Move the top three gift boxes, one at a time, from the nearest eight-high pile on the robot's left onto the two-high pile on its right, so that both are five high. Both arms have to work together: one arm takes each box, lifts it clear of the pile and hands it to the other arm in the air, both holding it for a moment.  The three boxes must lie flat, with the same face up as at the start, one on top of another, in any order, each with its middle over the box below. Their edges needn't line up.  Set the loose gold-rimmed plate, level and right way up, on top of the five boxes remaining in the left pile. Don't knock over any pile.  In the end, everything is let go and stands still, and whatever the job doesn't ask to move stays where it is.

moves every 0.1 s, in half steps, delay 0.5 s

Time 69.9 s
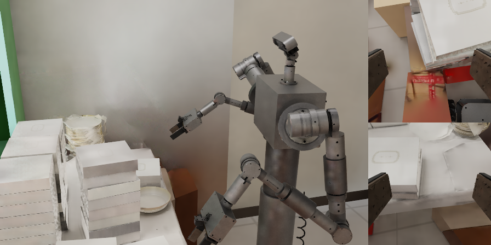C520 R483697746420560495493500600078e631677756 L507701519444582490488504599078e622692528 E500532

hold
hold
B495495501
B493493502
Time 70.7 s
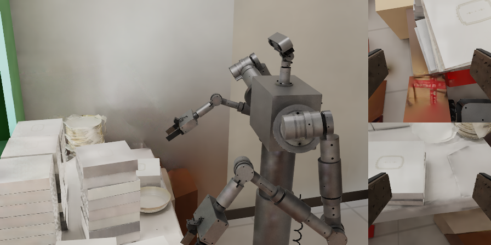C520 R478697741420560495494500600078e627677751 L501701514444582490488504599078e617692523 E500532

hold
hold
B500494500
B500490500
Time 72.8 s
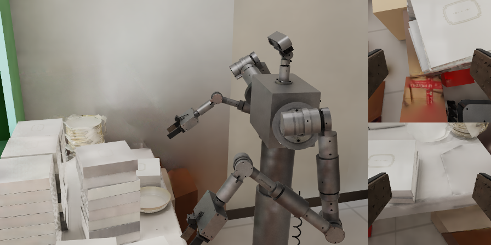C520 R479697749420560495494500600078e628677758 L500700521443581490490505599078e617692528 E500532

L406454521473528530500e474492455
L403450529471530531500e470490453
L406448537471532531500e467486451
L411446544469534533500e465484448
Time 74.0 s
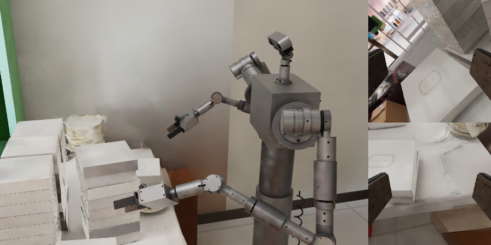C520 R479697749420560495494500600078e627677758 L446673541404525511526566570078e599684500 E500532

L503488555471536527500e470464461
L509494549473534526500e471466465
L512498541476530524500e473468469
L517504534474528522500e477468472
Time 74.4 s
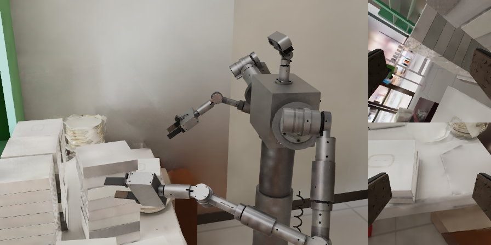C520 R479697749420560495494500600078e627677758 L440666554406509532524585547078e592679491 E500532

L520506526480526516500e480470474
L520510518483524514500e482472478
L519508514487520513500e486478483
L515506509489516511500e487482487
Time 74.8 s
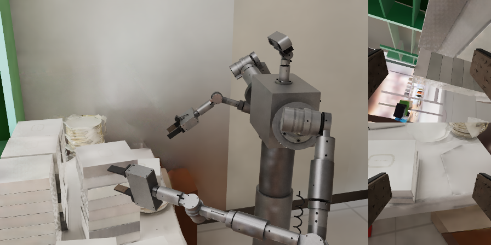C520 R479697749420560495494500600078e627677758 L441664565416500555514597521078e586671483 E500532

L512504505491510507500e491486491
L506502503496506504500e495492493
Le498496498
hold
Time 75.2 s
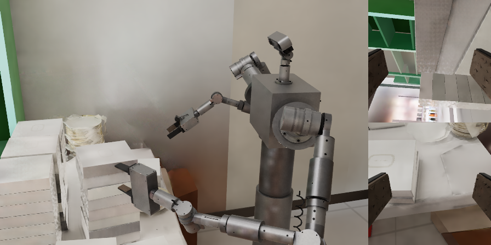C520 R479697749420560495494500600078e627677758 L445666571428499570505600506078e582666478 E500532

hold
hold
hold
R495502493498500500500e496502502
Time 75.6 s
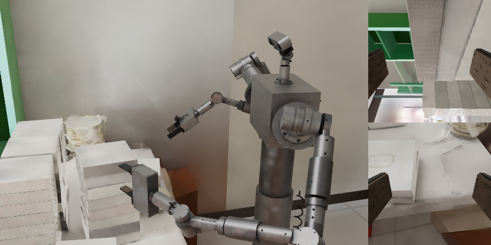C520 R479697749420560495494500600078e627677758 L447667572434500575500600501078e580663476 E500532

R482506474488498501500e481512506
R465512448478496502500e463524511
R449514421468494501500e442536515
R434512395458490500500e420546516
R423506376452488497500e400550517
R419500360450486495500e384550515
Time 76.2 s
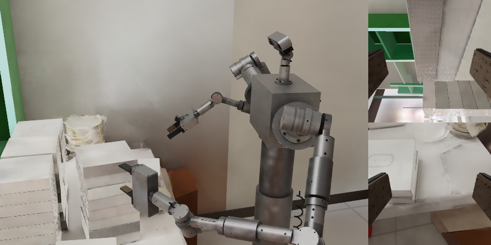C520 R478699747420560493494504600078e625678758 L447667572434500575500600501078e580663476 E500532

R415488341448482493500e366546511
R413476337447482489500e353538504
R414462331447482485500e339528499
R415450333452480481500e332514492
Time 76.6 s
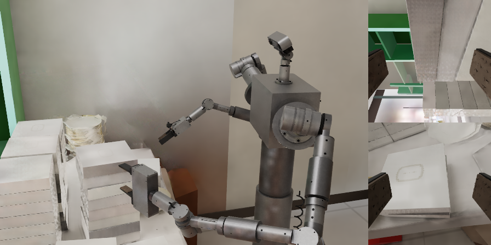C520 R467702730421556474490529595078e613685760 L447667572434500575500600501078e580663476 E500532

R421438338458480480500e329498486
R424426348462482478500e331482478
R427416360466484477500e338468473
R429410377470486477500e348454469
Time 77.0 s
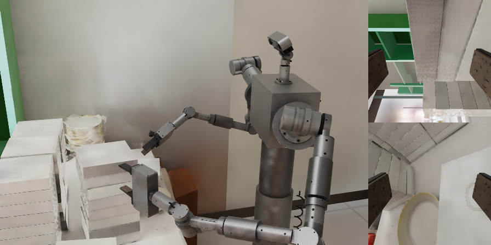C520 R449700696430545445484565574078e585694762 L447667572434500575500600501078e580663476 E500532

R432404391474490477500e363444467
R439400406478492480500e379440466
R445406422482494482500e396438470
R451416441485496485500e416442474
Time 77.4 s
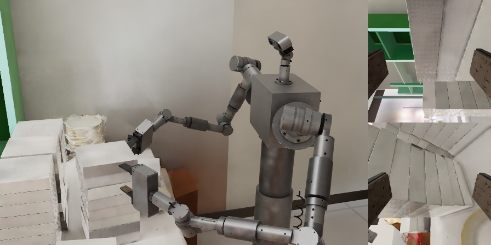C520 R431685659448534422491589545078e547691758 L447667572434500575500600501078e580663476 E500532

R460426454489498489500e434448478
R471444469491498491500e453460483
R484466482494498495500e475478490
R495484493e490492495
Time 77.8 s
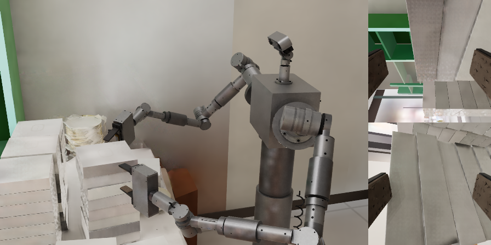C520 R420669640457528414502596529078e523682753 L447667572434500575500600501078e580663476 E500532

hold
hold
hold
hold
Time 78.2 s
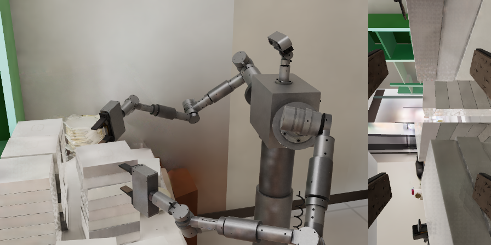C520 R412655631461524411509597522078e510673748 L447667572434500575500600501078e580663476 E500532

R505502488500500500484 L495500506500500500492
R508504479500502500484 L493498511500500500492
R506502484500500500494 L495498510
R508502485 L495498510
R510502477 L493498511
